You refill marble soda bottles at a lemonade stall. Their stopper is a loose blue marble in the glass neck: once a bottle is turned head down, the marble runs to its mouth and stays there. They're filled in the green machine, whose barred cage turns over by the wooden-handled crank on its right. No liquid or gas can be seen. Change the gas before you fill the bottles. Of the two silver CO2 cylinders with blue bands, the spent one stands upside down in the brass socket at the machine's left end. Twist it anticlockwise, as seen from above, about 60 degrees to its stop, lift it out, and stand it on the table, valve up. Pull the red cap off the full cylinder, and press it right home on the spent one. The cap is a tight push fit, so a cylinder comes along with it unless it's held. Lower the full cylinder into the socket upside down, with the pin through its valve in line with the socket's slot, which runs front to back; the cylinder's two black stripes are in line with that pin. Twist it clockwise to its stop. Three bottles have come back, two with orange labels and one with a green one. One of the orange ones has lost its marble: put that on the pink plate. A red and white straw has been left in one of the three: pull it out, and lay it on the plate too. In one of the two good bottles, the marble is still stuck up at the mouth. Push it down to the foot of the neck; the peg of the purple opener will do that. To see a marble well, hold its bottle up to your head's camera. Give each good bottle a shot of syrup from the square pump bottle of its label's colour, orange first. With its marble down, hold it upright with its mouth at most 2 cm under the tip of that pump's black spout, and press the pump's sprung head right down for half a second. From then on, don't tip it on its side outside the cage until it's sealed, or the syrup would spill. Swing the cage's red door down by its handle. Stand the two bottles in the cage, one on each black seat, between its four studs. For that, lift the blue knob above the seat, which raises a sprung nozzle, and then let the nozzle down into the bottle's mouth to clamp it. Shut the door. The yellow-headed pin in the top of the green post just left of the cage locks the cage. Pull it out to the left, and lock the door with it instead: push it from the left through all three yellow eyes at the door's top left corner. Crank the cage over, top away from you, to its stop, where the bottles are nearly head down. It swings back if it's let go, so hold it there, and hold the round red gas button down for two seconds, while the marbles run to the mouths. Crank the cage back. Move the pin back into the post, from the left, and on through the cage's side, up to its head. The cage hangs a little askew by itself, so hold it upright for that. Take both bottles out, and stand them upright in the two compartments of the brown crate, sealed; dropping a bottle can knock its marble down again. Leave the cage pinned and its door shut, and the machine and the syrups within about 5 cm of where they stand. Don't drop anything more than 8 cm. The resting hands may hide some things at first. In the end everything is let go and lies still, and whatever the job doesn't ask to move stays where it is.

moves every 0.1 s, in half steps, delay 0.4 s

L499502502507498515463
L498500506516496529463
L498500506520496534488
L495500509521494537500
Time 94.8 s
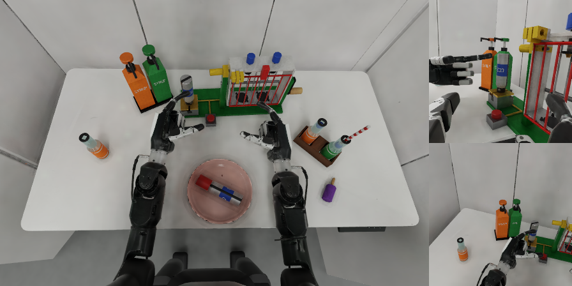C566 R533645337412487545546495589099e558654227 L491635338590470533464493593098e457653233

L495498509521494537500
L497498508522496535500
L497498508522496535500
L495500509522496535500e457494519
L495500509522496535500e455492520
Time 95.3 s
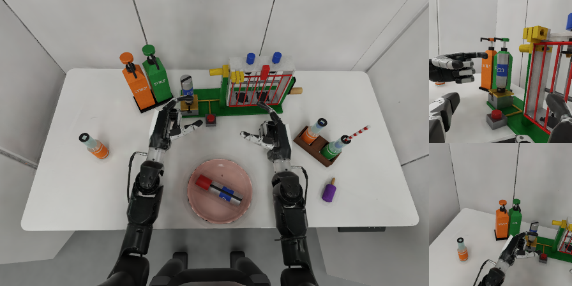C566 R533645337412487545546495589099e558654227 L492637339594492533466470589061e453653235

L497502508521496537500
L497500508521498537500
L497498508522498535500
L495498509524496536500
L497500508524498534500e451484526
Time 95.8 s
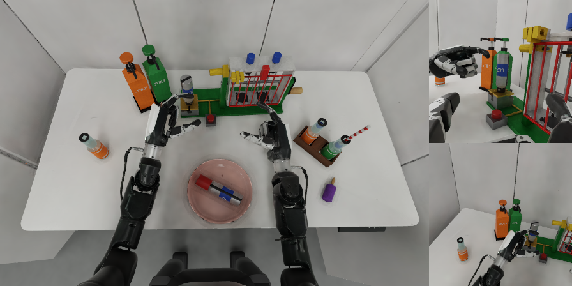C566 R533645337412487545546495589099e558654227 L491639341592513537474448581061e446652239

L497500508522498533500e446482528
L495504509522498539500
L495504509523498538500
L495502509522498535500
L497502509522498533500e461478527
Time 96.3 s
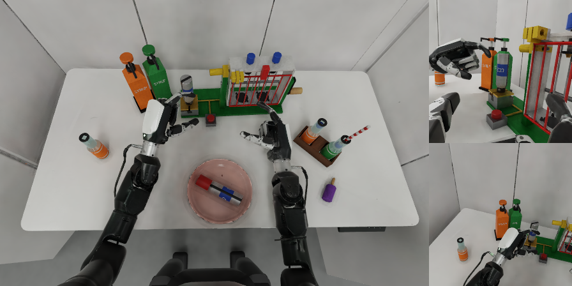C566 R533645337412487545546495589099e558654227 L491641342584532544490428569061e439650243

L494500511522498533500e459476528
L494504511523498538500
L494502511524498536500
L497502509524498534500
L497502509522498533500
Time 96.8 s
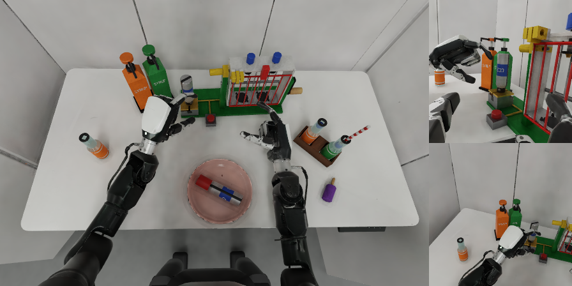C566 R533645337412487545546495589099e558654227 L490643344570547554513417555061e431647248

L497502509522500533500e475478523
L494502511524500536500e475478523
L494504511526500536500
L494502511524498534500
L494504511522498533500
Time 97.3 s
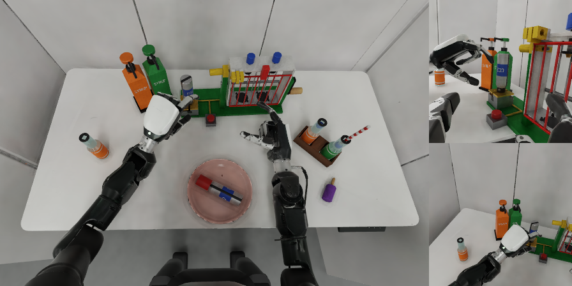C566 R533645337412487545546495589099e558654227 L489646346553554565538416539061e426643252

L494504511522500533500
L494502511524500534500
L494502511524500534500
L497502509522500533500
L497504509522500533500
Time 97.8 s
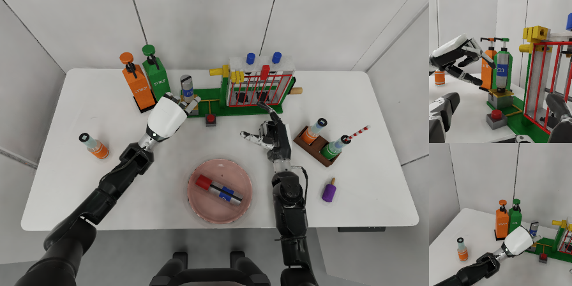C566 R533645337412487545546495589099e558654227 L487649349535554576562426524061e423639256

L494504511524502534500
L492506512524502534500
L492504512522500533500
L494502511522500533500e502498505
L496504511524502534500e505500504
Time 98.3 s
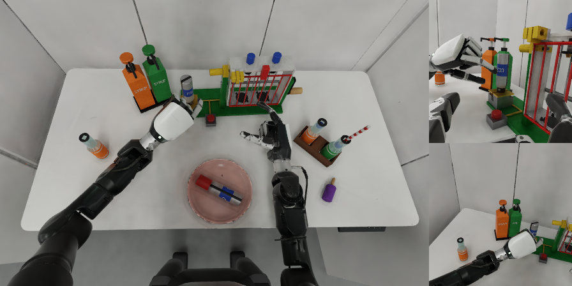C566 R533645337412487545546495589099e558654227 L486650351520545587582444510061e421636259

L491504514521500531500
L496506511521500531500
L496502511523500531500
L497504527523502531500e519496517
L494510542521502531500e533494526
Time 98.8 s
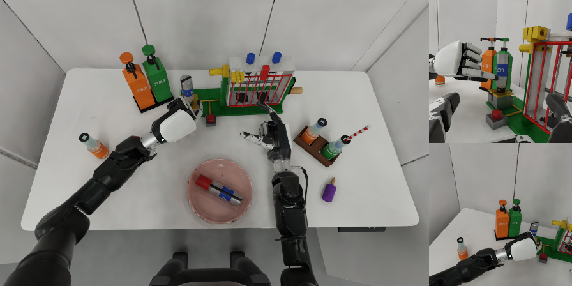C566 R533645337412487545546495589099e558654227 L483653354508530595596473501061e421634262

L497504535510498514500
L509494530
L509494530
L508496532
L507496530e540496520
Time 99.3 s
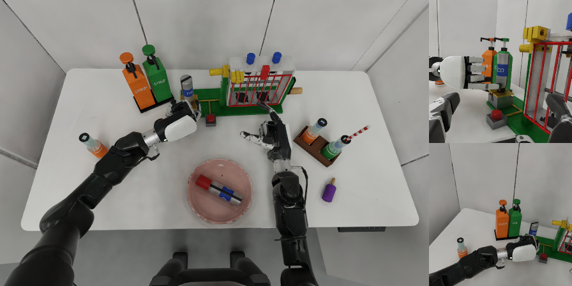C566 R533645337412487545546495589099e558654227 L481656359503516599600498498061e423633265

L508494520e534502512
L507494517
L507498515
L505498516
L507494517
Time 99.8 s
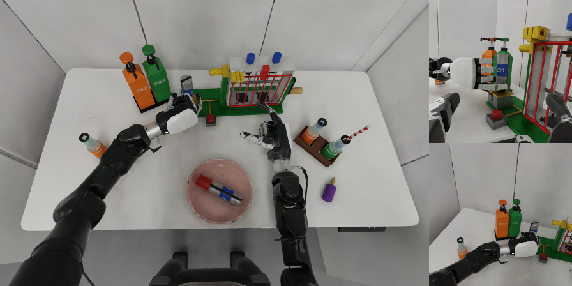C566 R533645337412487545546495589099e558654227 L482656365503514599600499497061e430631270

L507494517
L507492511
L506494506
L506494502
L504494501
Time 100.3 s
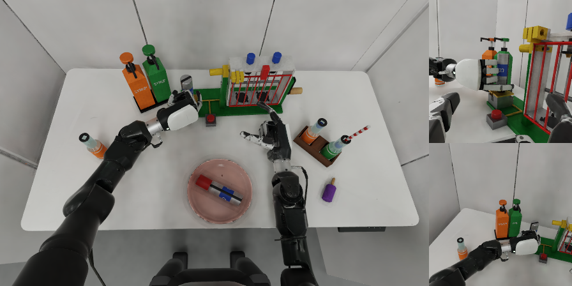C566 R533645337412487545546495589099e558654227 L482657369503514599600499497061e435630273

L504494501
L502496501
L504496501
L502496501
L502496501
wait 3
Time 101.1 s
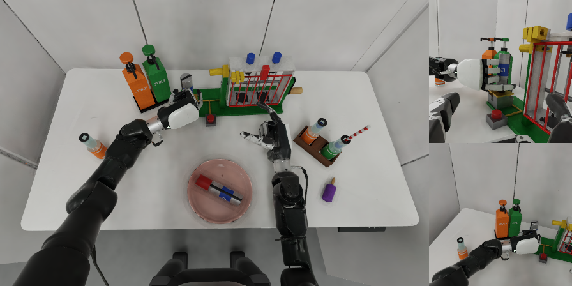C566 R533645337412487545546495589099e558654227 L482657369503514599600499497061e436629274

hold
L500500500500500500460
L500500500500500500460
L500500500500500500468
L498502499500500500483
L498502499500500500486
L500500500500500500486
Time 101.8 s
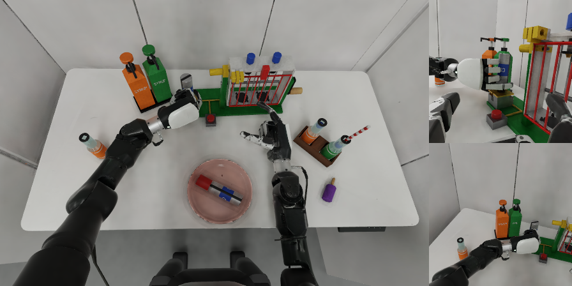C566 R533645337412487545546495589099e558654227 L483656370503514599600499497020e436629274

L500500500500500500486
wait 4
L497498501506486502490
L496498501511472504490
L495496496510466501487
L496500492508464501487
L496502492504464501488
L498500493500464500490
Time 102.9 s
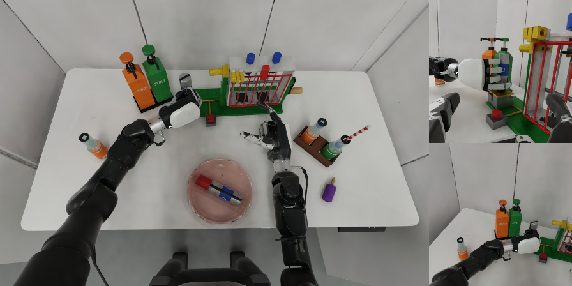C566 R533645337412487545546495589099e558654227 L482656370497512599600500503017e436630273

L498500493500464500490
L499500491501464498490
L501500492501464498490
L500500494500462500490e533496509
L500500494500462500490e534488518
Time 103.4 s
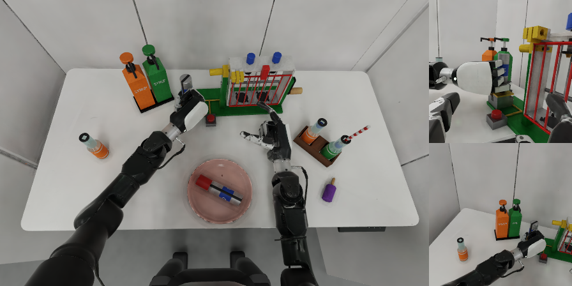C566 R533645337412487545546495589099e558654227 L481656369466507594594502534016e439637266

L504496495501466504490
L503494497501466503490
L502496494501464503490
L502500494497462501490e564472528
L502500494494462500490e567462533
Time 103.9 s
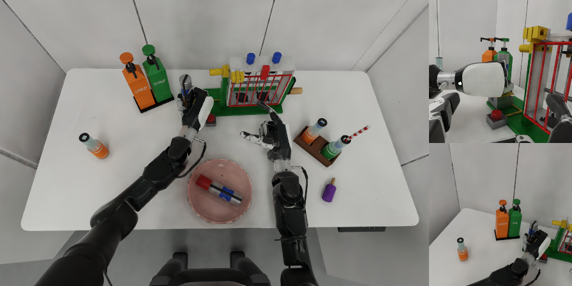C566 R533645337412487545546495589099e558654227 L480656368437507577577502563016e448638266

L506490500498480506490
L508492503501494504490
L504496501
hold
hold
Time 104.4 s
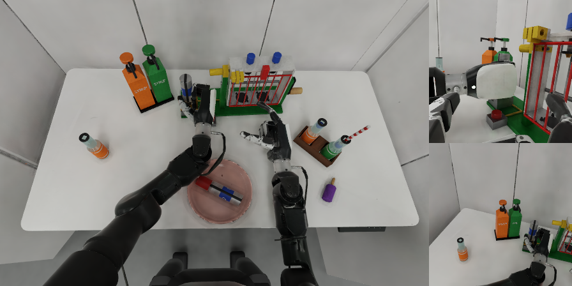C566 R533645337412487545546495589099e558654227 L479656366416508554555505583016e461634270

hold
L498494499500498500490
L498488499499496502490
L498482499
L500478500
L500474500e477486518
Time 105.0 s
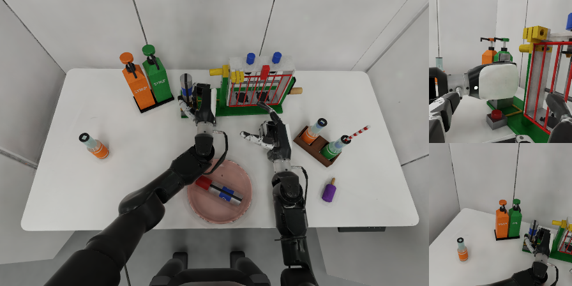C566 R533645337412487545546495589099e558654227 L479656366415507553553506585016e463632271

L500470500e474484521
L501458504505502504490
L501460504
L499472504
L501482504
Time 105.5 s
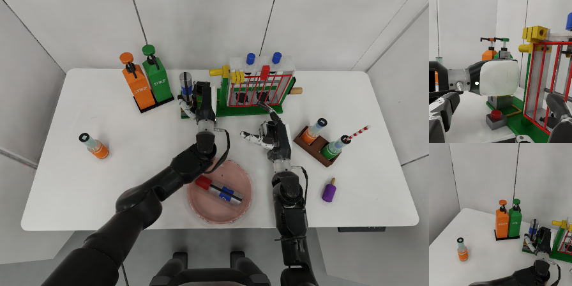C566 R533645337412487545546495589099e558654227 L479653365414508550551507586016e461631272

L501490503
L501492503
L503494503
L503494503
L502494501
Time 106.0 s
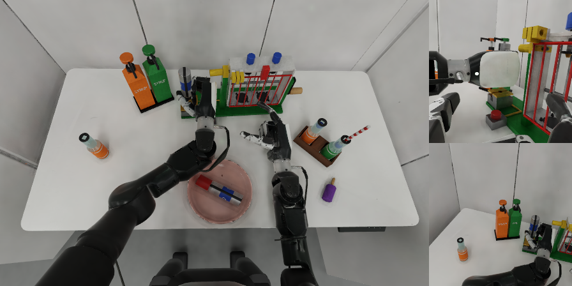C566 R533645337412487545546495589099e558654227 L478648366414507551551507586016e458630274

L502496501
hold
hold
hold
L486492474501512496490
L471486450500522494490
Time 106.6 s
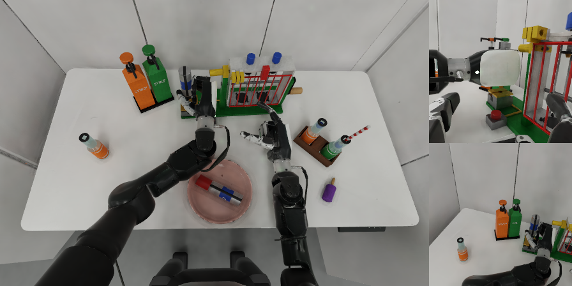C566 R533645337412487545546495589099e558654227 L479648366414507551551506586016e456630274

L459488441500522494490
L466506459493516483490
L486516472490512469490
L501510484492508461490
L510504489493506458490
L512508489493506459490
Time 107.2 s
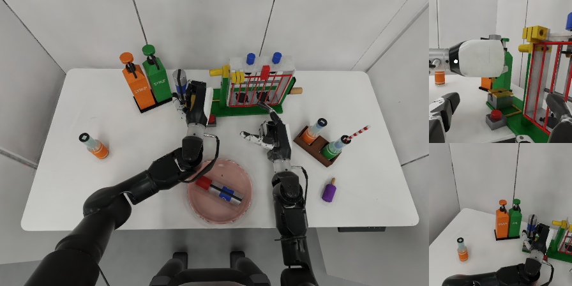C566 R533645337412487545546495589099e558654227 L476644359422510562562503578016e443633271

L515508488491506459490
L513508487491506459490
L512506489491504459490e513530462
L511506491491504459490e521534458
L513512486488502456490
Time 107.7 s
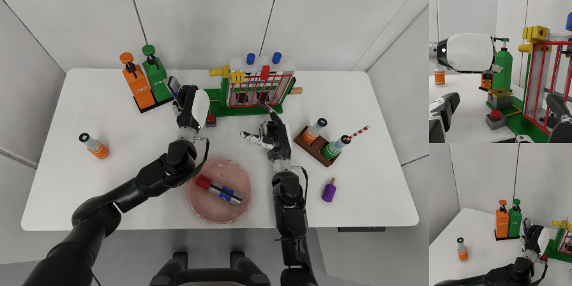C566 R533645337412487545546495589099e558654227 L478648355435539565567489574016e437637266

L520512484489504458490
L520506486491504459490
L517502487489504458490e524522468
L517500489489504458490e528524467
L520504486489502458490
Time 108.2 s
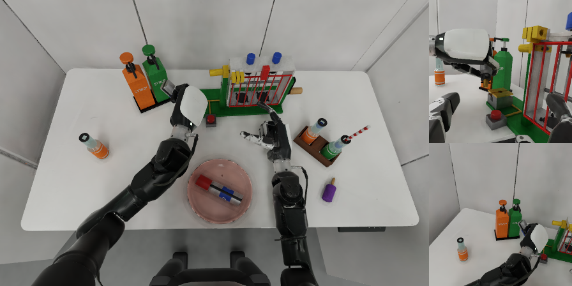C566 R533645337412487545546495589099e558654227 L481650353455564562563474573016e439642259

L518506485489502458490
L520502486487504458490
L517500487488504460490
L517496487488502460490
L518498485488502460490e527512477
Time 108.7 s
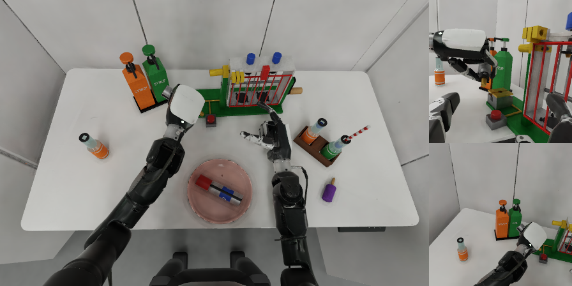C566 R533645337412487545546495589099e558654227 L486651350483581556554461574016e442645254

L518498485488502462490e527512477
L518498485486502459490
L517496487486502459490
L517496487486502459490
L518496485486504461490
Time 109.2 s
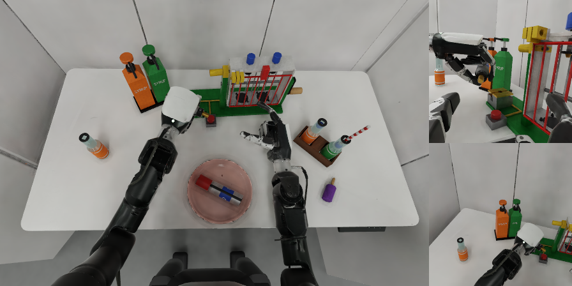C566 R533645337412487545546495589099e558654227 L491652347513588546542453578016e445648250

L518496485486502461490
L515496486486502461490
L516498484484502461490
L515498486483502463490
L516498484481502462490
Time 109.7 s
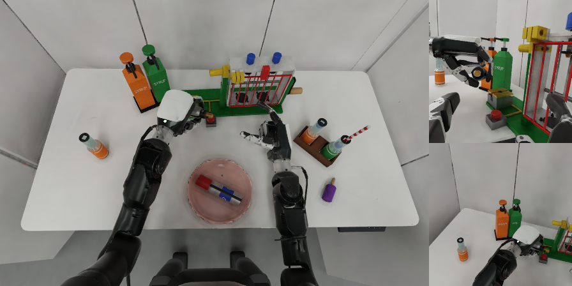C566 R533645337412487545546495589099e558654227 L495651343544583534527452583016e449649247

L516496484481502462490
L516494484481502462490
L516494484481502464490
L516494484481502464490
L513492486479500463490e512502489
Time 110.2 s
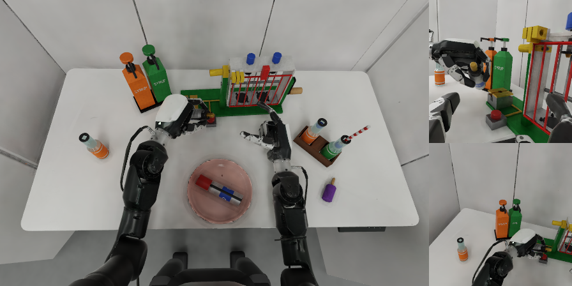C566 R533645337412487545546495589099e558654227 L500649340570568521514458590016e453650244

L513494486477500462490e510502489
L514494484478502465490
L514492484478502465490
L514492484476500464490
L514490484476500464490
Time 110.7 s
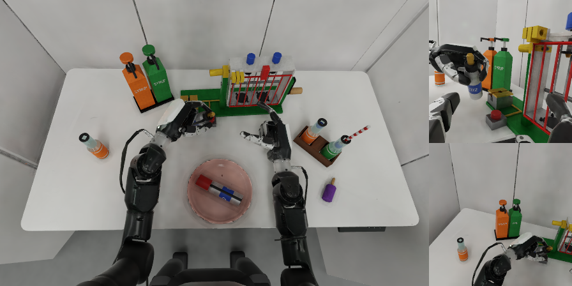C566 R533645337412487545546495589099e558654227 L503646336590543509503473596016e458651242

L517490482477500462490
L516488484477500462490
L510504489483502475490e510502489
L506514494491500489490e496504492
L502522494
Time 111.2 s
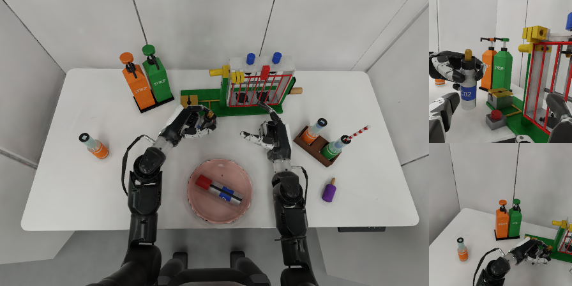C566 R533645337412487545546495589099e558654227 L506644333599516503499492600016e462651240

L499520496497500497490
L499516496
L501516498499500496490
L499514497499500496490
L499512497e485504495
